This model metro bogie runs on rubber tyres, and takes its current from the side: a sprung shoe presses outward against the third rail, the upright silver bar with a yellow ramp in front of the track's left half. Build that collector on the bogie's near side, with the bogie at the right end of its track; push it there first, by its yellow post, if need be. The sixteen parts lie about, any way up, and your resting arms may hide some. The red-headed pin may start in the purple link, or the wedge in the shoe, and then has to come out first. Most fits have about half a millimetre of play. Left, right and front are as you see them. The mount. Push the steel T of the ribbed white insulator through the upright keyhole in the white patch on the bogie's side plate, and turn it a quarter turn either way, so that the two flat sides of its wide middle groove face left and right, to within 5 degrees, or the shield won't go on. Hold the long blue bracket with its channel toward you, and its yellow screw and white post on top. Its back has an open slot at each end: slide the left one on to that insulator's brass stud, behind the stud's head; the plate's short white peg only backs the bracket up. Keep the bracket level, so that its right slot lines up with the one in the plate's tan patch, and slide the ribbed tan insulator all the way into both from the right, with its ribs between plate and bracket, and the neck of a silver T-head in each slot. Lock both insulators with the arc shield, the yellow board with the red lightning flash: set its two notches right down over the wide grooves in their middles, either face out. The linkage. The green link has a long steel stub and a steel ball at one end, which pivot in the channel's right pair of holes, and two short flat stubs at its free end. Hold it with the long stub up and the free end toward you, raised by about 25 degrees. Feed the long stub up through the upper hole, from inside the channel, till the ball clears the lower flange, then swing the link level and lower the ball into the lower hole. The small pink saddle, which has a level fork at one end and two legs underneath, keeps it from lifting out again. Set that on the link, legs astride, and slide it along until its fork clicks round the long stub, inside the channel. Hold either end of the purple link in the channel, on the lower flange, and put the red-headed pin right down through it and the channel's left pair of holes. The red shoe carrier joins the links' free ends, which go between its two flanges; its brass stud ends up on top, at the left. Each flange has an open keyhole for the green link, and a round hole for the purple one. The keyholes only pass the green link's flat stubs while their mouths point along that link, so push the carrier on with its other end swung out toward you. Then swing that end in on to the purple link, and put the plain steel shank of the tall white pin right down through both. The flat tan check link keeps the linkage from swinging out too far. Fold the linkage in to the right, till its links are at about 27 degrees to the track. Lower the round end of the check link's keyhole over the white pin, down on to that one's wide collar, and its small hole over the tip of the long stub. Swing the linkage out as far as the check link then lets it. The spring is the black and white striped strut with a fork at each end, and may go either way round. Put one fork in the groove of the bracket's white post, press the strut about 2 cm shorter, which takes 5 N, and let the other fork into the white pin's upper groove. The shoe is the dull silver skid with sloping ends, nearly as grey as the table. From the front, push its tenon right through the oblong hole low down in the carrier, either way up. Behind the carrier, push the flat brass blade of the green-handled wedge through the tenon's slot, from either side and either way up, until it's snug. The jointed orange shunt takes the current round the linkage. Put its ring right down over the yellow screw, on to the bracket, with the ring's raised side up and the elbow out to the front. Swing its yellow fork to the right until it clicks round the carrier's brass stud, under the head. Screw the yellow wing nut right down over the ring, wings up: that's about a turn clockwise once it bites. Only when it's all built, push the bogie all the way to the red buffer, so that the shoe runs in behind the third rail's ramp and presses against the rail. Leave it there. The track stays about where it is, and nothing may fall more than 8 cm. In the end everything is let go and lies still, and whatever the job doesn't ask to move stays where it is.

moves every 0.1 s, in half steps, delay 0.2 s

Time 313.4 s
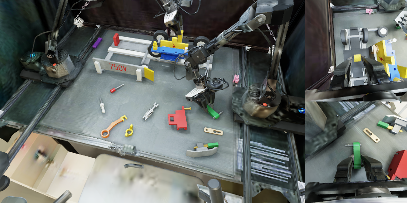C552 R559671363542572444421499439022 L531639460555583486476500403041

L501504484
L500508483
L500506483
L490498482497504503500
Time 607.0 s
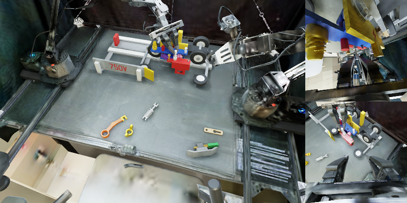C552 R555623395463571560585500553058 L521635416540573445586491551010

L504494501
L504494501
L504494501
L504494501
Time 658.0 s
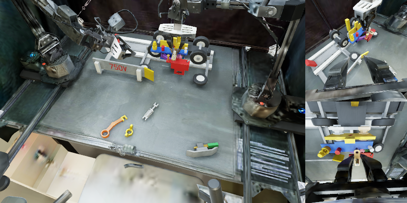C552 R522638421503600501598498479020 L475630414570557543552500415045

R497504497
R496504496
R491504497
R493502502
R494502503
R497504500
R499504499
hold
R496502499
R497504497
R500508494499500499490
R501508496
R501508496
R500508494
R500508494
R500508494
R501508496
R500508494
R498506496
R500508497
R501508496
R500508494
R501508496
R501508496
R501506499
R501506499
R504508496
R506508494497500497490
R503506491
R500506492
R498508496499500499490
R499508499
R501508499
R506508497
R504508496
R504508493497498497490
R501506493
R501508496
R501508496
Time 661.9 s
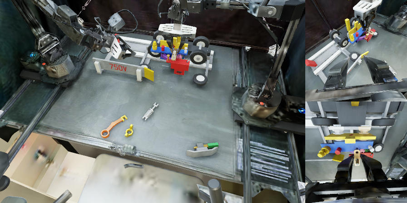C552 R522638421503600501598497479020 L475630414570557543552500415045

R503508497
R503508494
R501508496
R501508496
R501508496
R501506496
R501508496
R503510497
R501508496
R501508496
R501508496
R501510496
R501508496
R501510496
R508508500499502499490
R516506501500504497490
R511506497497504497490
R508508491496504499490
R504506496
R503506497497504500490
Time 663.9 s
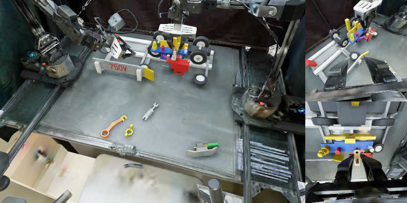C552 R522638421502600501598498479020 L475630414570557543552500415045

R504506501
R510506504499504499490
R513506498498502496490
R514506497
R508506494
R504506493496502499490
R507506496
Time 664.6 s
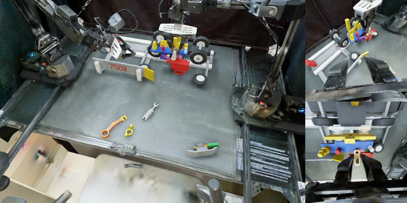C552 R522638421502600501598499478020 L475630414570557543552500415045

R508506500
R503506497
R498508493497500497490
R500508494
R503508494
R501508496
R501508496
R501508496
R501508496
R501508496
R501508496
R503510494
R501508496
R501510496
R501508496
R501508496
R504508493
R507508493497500494490
R503508491
R498508487497500497490
R497508494
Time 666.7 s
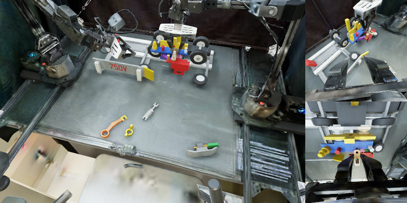C552 R522638420502600500598498478020 L475630414570557543552500415045

R497508500500500500490
R504508498499500499490
R508508497498500496490
R507506493497500494490
R505506489496500496490
R500508492496500499490
R496508493497500500490
R500508494
R504508496497500497490
R506508494
R503508494
R501508496
R501508496
R503508494
R503508497
R503508494
R503508494
R501506496
R503508497
R501508496
R501508496
R503508497
R501508493
R503508491
R500506494
R497508497499500499490
R501508499
R504508501
R507508498498500496490
R508506491497500494490
R503506491
R498508490496500499490
R498508496497500500490
R497508500500500500490
R501506499
R504508496497500497490
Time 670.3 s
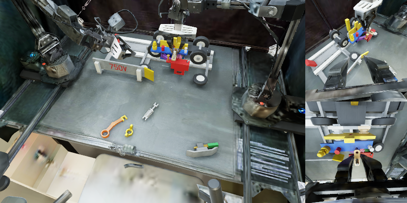C552 R522638420502600501598498478020 L475630414570557543552500415045

R504506496
R504506496
R504508496
R504508496
R504508496
R503506497
R504508496
R503506497
R503508497
R503506497
R503508497
R504508496
R504508496
R504506496
R503508497
R503506497
R504508496
R503508497
R503506497
R500500500500500500490
R497492506501502501490
R496488507
R496486507
R497490511
R499496516500502503490
R499496516
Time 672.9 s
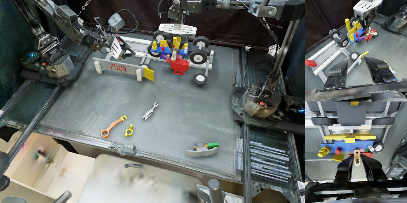C552 R522637420502600500598498478020 L475630414570557543552500415045

R500494511
R502490504500500503490
R500492506
R500490506
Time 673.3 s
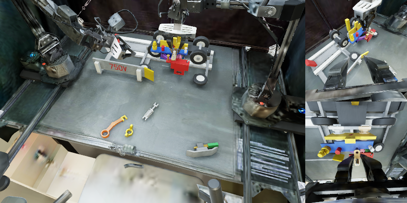C552 R522638420502600500598498479020 L475630414570557543552500415045

R502492507
R500492506
R500492506
R502490507
R502492507
R502490507
R502492507
R500492506
R500492506
R500492506
R500492506
R500492506
R500482508503502503490
R499474516506504506490
R499474516504504507490
R499480513503504506490
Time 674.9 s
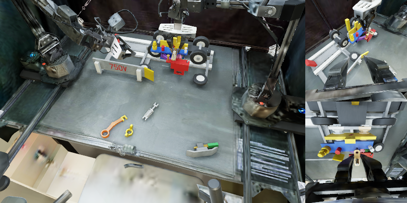C552 R522637421502600499598498479020 L475630414570557543552500415045

R499488504503502503490
R497494500501500501490
R497500497
R497500497501498499490
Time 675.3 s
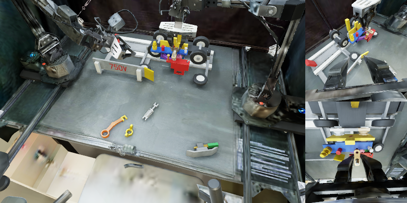C552 R522636422501600500598499478020 L475630414570557543552500415045

R498502496
R497500497
hold
R497500497
R498500496
R497500497
R497500497
R497500497
R497500497
R497500497
R497500497
R497500497
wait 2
R498500490
R498498484499498501490
R500500486
R503498489
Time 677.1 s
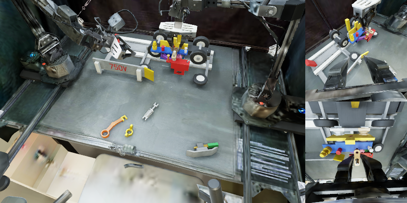C552 R522637421501600500598499479020 L475630414570557543552500415045

R504498493
R501498499
R500500503
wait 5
R506506497500500497490
R507510496
R508512497
R507512496498500496490
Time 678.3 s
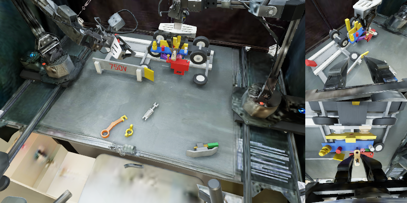C552 R522637420501600500598499479020 L475630414570557543552500415045

R507510498
R507510498
R507512498
R506512497
R507514498
R507516498
R508516497
R503510497
R501504501500500500490
R503506500
R503506500
R501506499
R503506500
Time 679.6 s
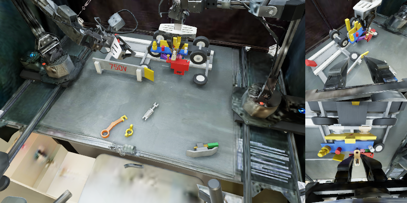C552 R522638420501600500598499479020 L475630414570557543552500415045

R501506499
R503506497
R501506499
R503506500
R503506500
R503506500
R503506497
R503506500
R503506500
R507508498500500497490
R511510500498500496490
R510512496
R510512490496500493490
R505512491496500496490
R500512494499500499490
R503512500
R507512504
R511512500498500496490
R513514495497500492490
R510514493497500494490
R505512491
R506512494
R507512498
R506510500497500497490
R503508500499502499490
R501508499
R503510500
R504508498
R503508500
R503510500
R503508500
R503508500
R503508500
R503510497
R503508497
R503508500
R503508497
R503510497
R503508500
R504508498
R504510498
R504508498
R503508500
R504508498
R503506506
R503502511500500500490
R505502513
R503500514500498500490
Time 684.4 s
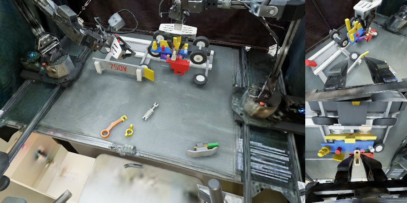C552 R522638420500600500598500480020 L475630414570557543552500415045

R503498514
R503498514500498500490
R502498516500496500490
R502498513
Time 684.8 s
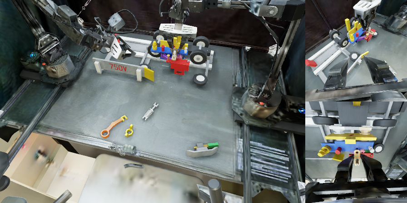C552 R522638421500600500598500483020 L475630414570557543552500415045

R500496514501496501490
R499494513
R499494513
R499498504500500500490
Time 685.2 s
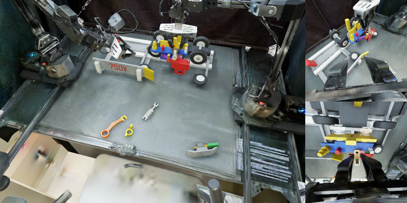C552 R522638422500600499599500485020 L475630414570557543552500415045

R499500499500498500490
hold
hold
hold
hold
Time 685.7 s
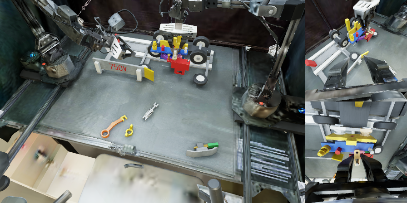C552 R522638422500600499599500486020 L475630414570557543552500415045

hold
R503508503499504499490
R509514503497506497490
R507514501497506497490
R507516504
R507518504
R509518505
R509516505
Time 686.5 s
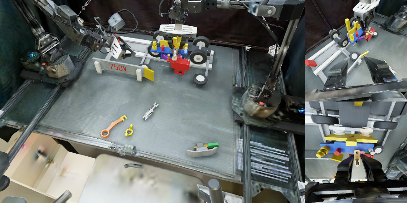C552 R522639422501600499599499485020 L475630414570557543552500415045

R503510500500502500490
R499504499
R500502497
hold
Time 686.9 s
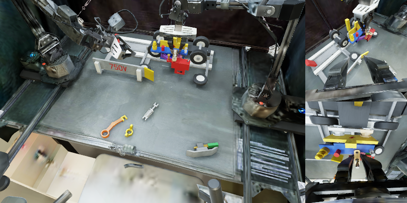C552 R522640422500600499599499485020 L475630414570557543552500415045

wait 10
R499494499501500501490
R497488500503500503490
R497488500503500503526
R497490500503498503526
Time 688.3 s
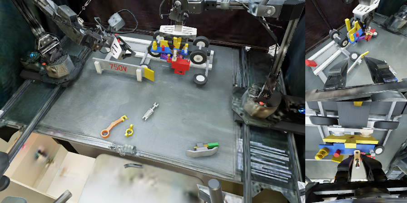C552 R522640422500600499599500484023 L475630414570557543552500415045

R499492499501498501519
R500494497
R499492499
R497492497
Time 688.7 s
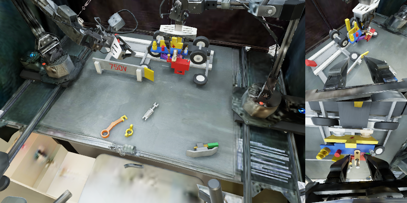C552 R522640422500600500599500484045 L475630414570557543552500415045

R497492497
R496478499
R493464502502500504500
R493448502
R492440503
R494442503
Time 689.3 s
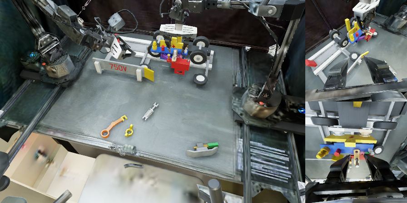C552 R522637422500600500599500484045 L475630414570557543552500415045

R494446503
R494466500501500501500
R497484500500500500500
R497496500499498499500
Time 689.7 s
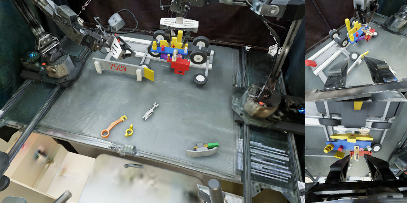C552 R522631422500600500599500484045 L475630414570557543552500415045

R496496499
R493496502
R493496502
R492494503
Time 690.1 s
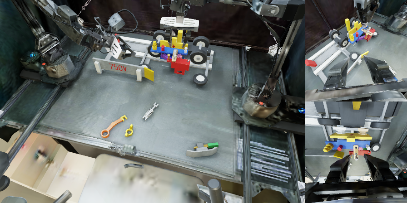C552 R523631422501600499599499484045 L475630414570557543552500415045

R493496502
R493494502
R493496502
R493494502
R492494500
R494496503
R493496502
R493496502
R493496502
R493496502
R493496502
R486468492504494501475
R478442482510488504475
R478426465513480501486
R482418455514476500500
